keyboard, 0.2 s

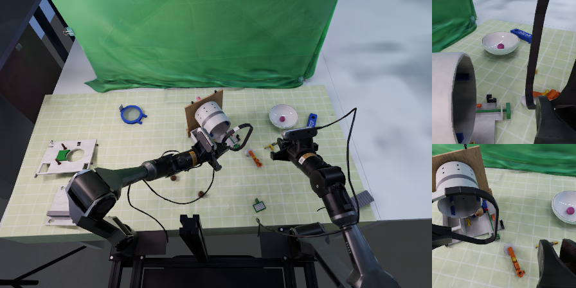R 215 678 393, -24 55 80, 97 6 25, 13. L 34 779 425, 80 36 47, 49 5 -87, 11. Camera 934, 0 87 49, 100 0 0

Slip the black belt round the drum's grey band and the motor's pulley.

L> a17 f7 w20 i1 q1 l3 x11
